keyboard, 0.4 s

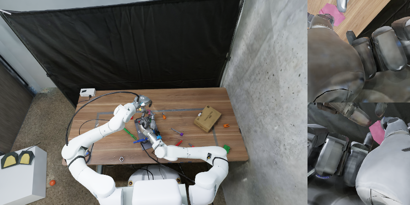R -50 1032 622, 17 -54 83, 96 -12 -27, 20, tips -39 -150 230, -39 -179 232, -13 -144 130, 6 -146 130, 25 -150 123. L -51 1008 631, 9 99 13, 25 -15 96, 30, tips -36 143 235, -36 180 235, -12 143 138, 9 144 134, 28 149 125. Camera 1391, -1 83 56, 100 2 0

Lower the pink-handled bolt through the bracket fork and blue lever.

R> x20 L> a1 f9 s2 z2
